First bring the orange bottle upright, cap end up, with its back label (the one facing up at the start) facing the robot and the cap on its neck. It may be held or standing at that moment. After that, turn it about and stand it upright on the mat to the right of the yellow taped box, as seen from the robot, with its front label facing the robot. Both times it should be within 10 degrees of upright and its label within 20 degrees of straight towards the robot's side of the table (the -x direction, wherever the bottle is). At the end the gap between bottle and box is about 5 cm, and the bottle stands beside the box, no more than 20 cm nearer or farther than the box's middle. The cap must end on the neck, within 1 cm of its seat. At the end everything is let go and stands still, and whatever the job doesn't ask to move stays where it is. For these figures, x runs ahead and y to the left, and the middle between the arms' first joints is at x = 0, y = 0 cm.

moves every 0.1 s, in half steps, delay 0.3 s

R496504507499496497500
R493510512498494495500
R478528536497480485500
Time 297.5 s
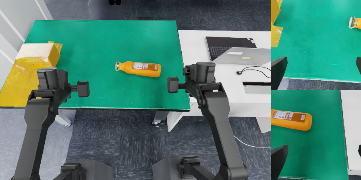C562 R559650344497567574600500504086 L434652340497568573600501503086

R469542558495470475500
R449562582494454465500
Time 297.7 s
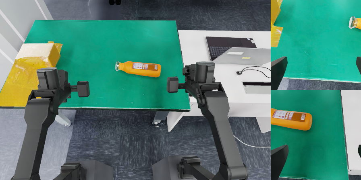C562 R558651344497567574600500505086 L434652340497568573600501503086

R440572595493446458500
R429580598492442455500
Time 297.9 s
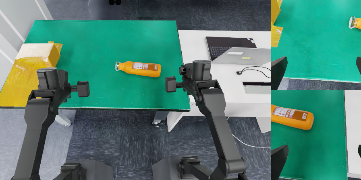C562 R557653347496568573600496509086 L434652340497568573600501503086

R425580598494440456500
R418578594495440459500
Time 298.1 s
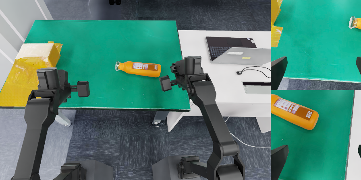C562 R551661357492572569594482529086 L434652340497568573600501503086

R414578592497438460500
R411576586497438462500
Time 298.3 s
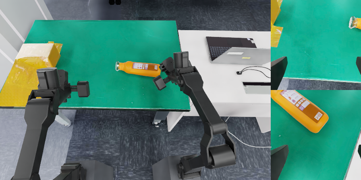C562 R544670367489575565582470548086 L434652340497568573600501503086

R408578582498440465500
R421568567498448470500
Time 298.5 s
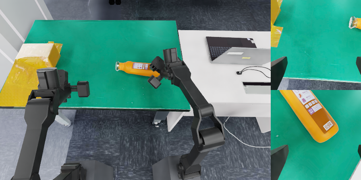C562 R536679376487578561565461565086 L434652340497568573600501503086

R433556553500458475500
R458534532500474487500
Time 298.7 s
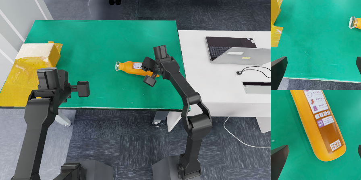C562 R527687385484581556544455578086 L434652340497568573600501503086

R477520517499484493500
R492506507499494497500
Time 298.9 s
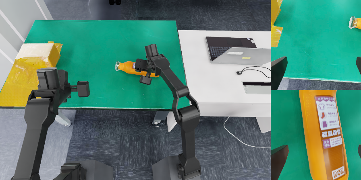C562 R519695391482583552524452584086 L434652340497568573600501503086

R496500503
hold
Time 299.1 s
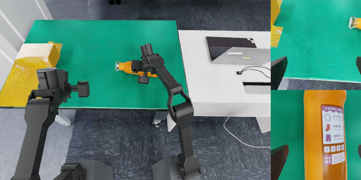C562 R516698394482584550515452586086 L434652340497568573600501503086

hold
hold
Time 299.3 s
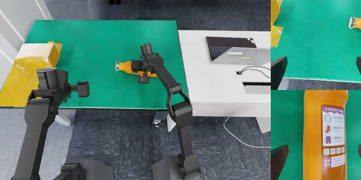C562 R515699394482585550513452587086 L434652340497568573600501503086

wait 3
R498504504
R499506506
R497514519504498502500
R495524527504498505500
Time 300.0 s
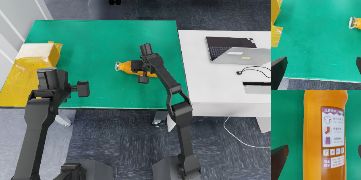C562 R515699395481585550513452587086 L434652340497568574600501503086

R493532530
R494534528
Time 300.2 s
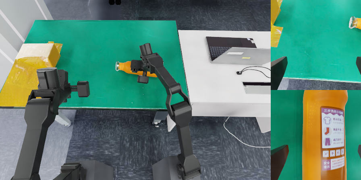C562 R515699395481585550513452587086 L434652340497568573600501503086

R490534527
R488532523
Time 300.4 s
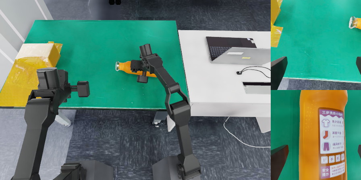C562 R514703398480583551514451586086 L434652340497568573600501503086

R490530522
R491528520
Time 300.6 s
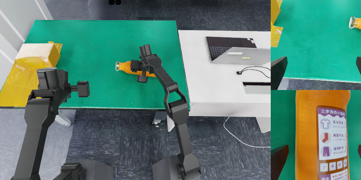C562 R514706401480583551514451586086 L434652340497568573600501503086

R493518512
R496512507
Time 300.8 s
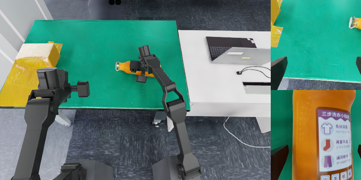C562 R513709402480583551514451586086 L434652340497568573600501503086

R498502504502498501460
R499500502502498501460
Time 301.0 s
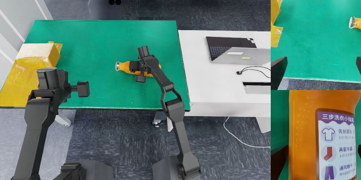C562 R512712405479583551514451586086 L434652340497568573600501503086

R502500501500500500460
R502500501500500500460
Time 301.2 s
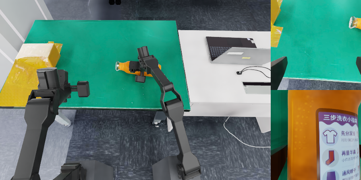C562 R512713405479583551514451586083 L434652340497568573600501503086

R502498501502500501460
hold
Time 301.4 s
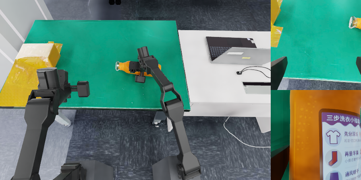C562 R511714405479583551514451586079 L434652340497568573600501503086

hold
hold
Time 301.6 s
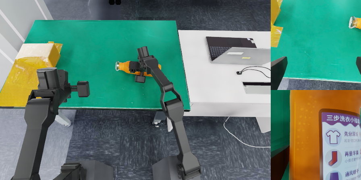C562 R511714405479583551514451586079 L434652340497568573600501503086

hold
hold
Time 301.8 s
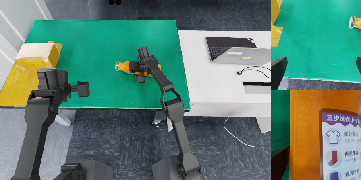C562 R511714405479583551514451586079 L434652340497568573600501503086

hold
R500498500
R500496500
R501478503504502505490
R506462506509504509490
R520444504516514513490
R532432504523520517490
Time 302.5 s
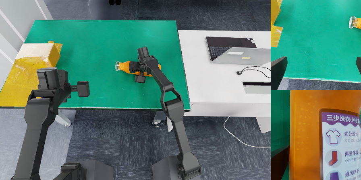C562 R511714405479583551514451586079 L434652340497568573600501503086

R548426499530530521490
R563428493536536522490
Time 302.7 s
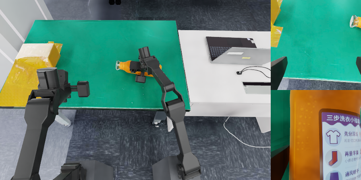C562 R513711405477581553517449584079 L434652340497568573600501503086

R571430486539540525490
R576426484541540529490
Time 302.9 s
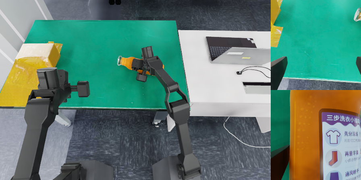C562 R516705405477575562527444578079 L434652340497568573600501503086

R577428480541540533490
R575428479543538534490
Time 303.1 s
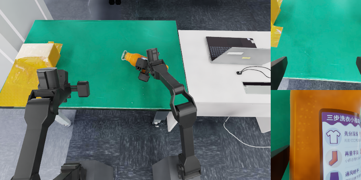C562 R523699404481565573541438566079 L434652340497568573600501503086

R573428478546536536490
R571430474545534538490
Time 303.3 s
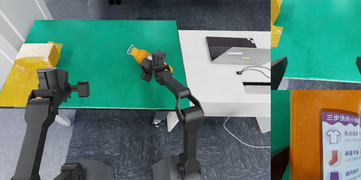C562 R530693402487553584556434551079 L434652340497568573600501503086

R571428472545530538490
R572430471546528541490
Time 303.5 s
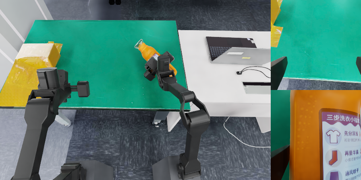C562 R538686400494539592569435532079 L434652340497568573600501503086

R569430469549526540490
R568432466549524540490
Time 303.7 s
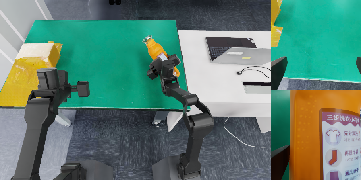C562 R545680398501524597580441514079 L434652340497568573600501503086

R565430464549520540490
R565430464551518541490
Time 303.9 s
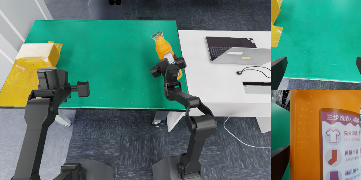C562 R550676396507513599585448501079 L434652340497568573600501503086

R556438467546514536490
R549446467542510532490
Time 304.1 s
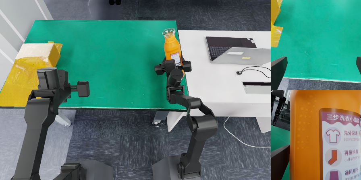C562 R559668392518495598592465482079 L434652340497568573600501503086

R533462477530506521490
R520474484522504514490
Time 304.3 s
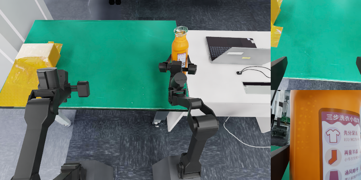C562 R565662389525481595594482471079 L434652340497568573600501503086

R509480491511502508490
R503486495505500503490
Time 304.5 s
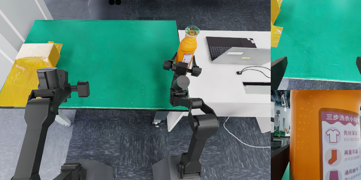C562 R570658386532472591594495466079 L434652340497568573600501503086

R499490497
R498494499
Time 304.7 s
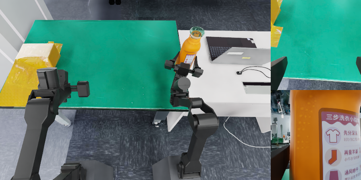C562 R572656385534468589593500464079 L434652340497568573600501503086

R498490499
R498492499
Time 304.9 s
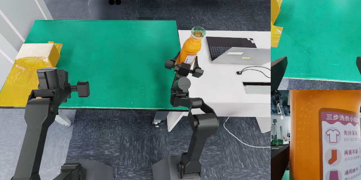C562 R572656385534468588593501464079 L434652340497568573600501503086

R500492500
R498490499
R498492499
R498492499
R498490499
R501490498
R500492500
R498492499
R498490499
R498490499
R501490498
R498490499
R498490499
R493492496502498501490 L504496500500502500500
R488494493502494501490 L510492498500504500500
R459482483507482504490 L530476495503514499500
R433464473512472507490 L547466493504522500500
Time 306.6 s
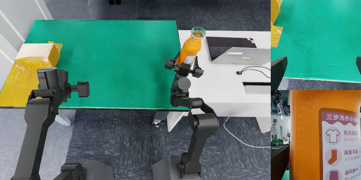C562 R572656385534468588593501464079 L435652340497568573600501503086

R402444454518458509490 L569446485506532501500
R382436441519448510490 L584434479508540502500
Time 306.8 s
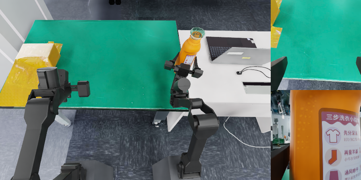C562 R571656384533469589594501465079 L435651340498568574600501502086

R374432426518440512490 L593426470509544500500
R373432416518438514490 L596424465509546500500
